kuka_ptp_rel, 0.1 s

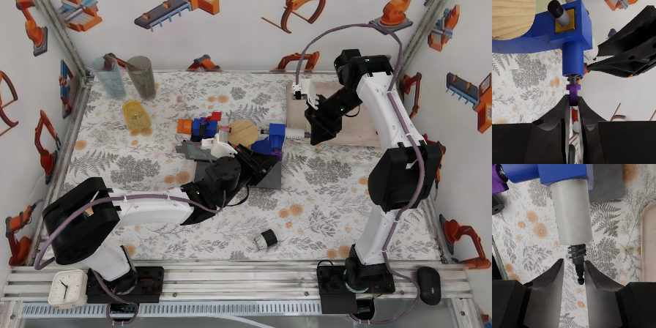R joints 7 108 107 -86 -35 -66, 336 -194 203, -3 57 -82, 96 -22 -19, 22. L joints -60 89 43 35 -23 -75, 268 -80 203, 80 -58 -18, -3 -34 94, 8. Camera -172 7 954, 49 -2 -87, -1 -100 2

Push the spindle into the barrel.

R: GRIP(21.4)
L: PTP_REL {A1 -0.44, A2 -0.11, A3 2.06, A4 -4.74, A5 -1.41, A6 2.06}
L: GRIP(0.0)
